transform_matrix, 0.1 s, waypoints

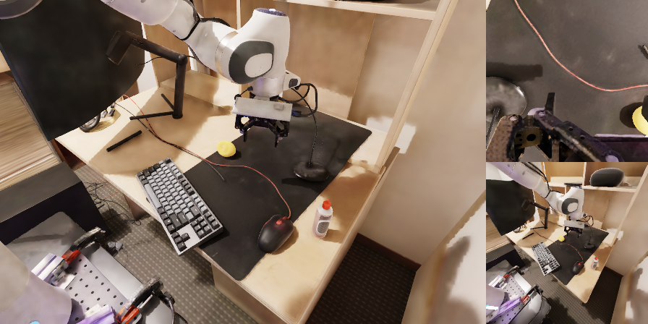R 625 -139 158, 0 4 -100, -37 93 3, 88. Camera 89 -464 619, 61 45 -65, 58 -81 -1
matrix: -0.930 -0.369 0.004 0.625 -0.368 0.929 0.039 -0.139 -0.018 0.035 -0.999 0.158; gripper: 0.088

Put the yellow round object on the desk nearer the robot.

matrix: -0.922 -0.388 -0.007 0.625 -0.388 0.922 -0.002 -0.117 0.007 0.000 -1.000 0.158
